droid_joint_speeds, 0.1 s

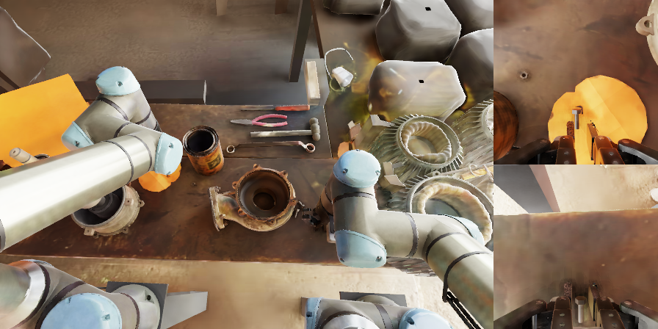R joints 87 -103 150 -131 -91 1, 243 -189 15, -13 0 -99, 6 100 0, 21. L joints 71 -83 127 -128 -95 -31, 415 280 41, -14 -3 -99, -22 97 0, 17. Camera 81 -8 755, 43 4 -90, 4 -100 -3

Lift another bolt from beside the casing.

[0.01, 0.00, 0.00, 0.00, 0.00, 0.01, 1.00, 0.00, -0.03, -0.02, 0.05, 0.00, 0.00, 0.81]
